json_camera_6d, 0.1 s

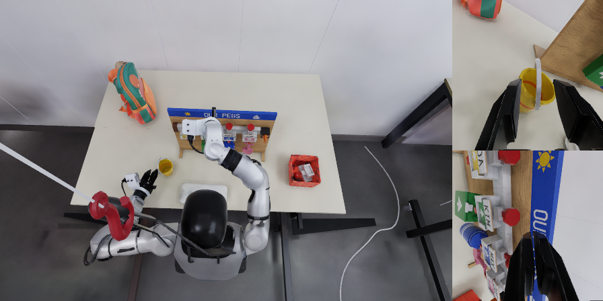R -64 -104 885, -16 -29 94, 1 -96 -30, 0. L -308 89 1041, 26 -73 63, 87 -11 -48, 31. Camera 1069, 1 -46 -89
{"right": {"position": [-0.064, -0.104, 0.885], "rotation": [-0.987, 0.033, -0.156, 0.015, -0.955, -0.296], "gripper": 0.000}, "left": {"position": [-0.308, 0.089, 1.041], "rotation": [-0.416, -0.676, -0.607, 0.872, -0.107, -0.478], "gripper": 0.031}}

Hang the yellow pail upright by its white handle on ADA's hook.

{"right": {"position": [-0.065, -0.103, 0.885], "rotation": [-0.987, 0.032, -0.156, 0.016, -0.955, -0.296], "gripper": 0.000}, "left": {"position": [-0.306, 0.084, 1.045], "rotation": [-0.419, -0.676, -0.607, 0.871, -0.110, -0.479], "gripper": 0.031}}
